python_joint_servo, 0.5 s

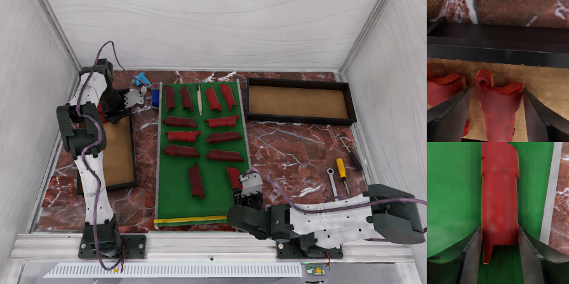R joints 83 65 22 -10 55 47, 151 -98 59, 85 23 -47, 27 -96 2, 36. L joints 6 138 119 -65 9 86, 486 372 25, 12 -15 -98, -98 -18 -9, 50. Camera -182 6 952, 51 -1 -86, 0 -100 1
right.servo_j([1.441, 1.132, 0.379, -0.183, 0.955, 0.820])
right.gripper.move(0.036)
left.servo_j([0.111, 2.403, 2.075, -1.141, 0.155, 1.508])
left.gripper.move(0.050)

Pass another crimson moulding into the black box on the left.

right.servo_j([1.385, 1.092, 0.636, -0.379, 0.883, 0.702])
right.gripper.move(0.016)
left.servo_j([0.072, 2.338, 2.278, -1.379, 0.144, 1.345])
left.gripper.move(0.074)
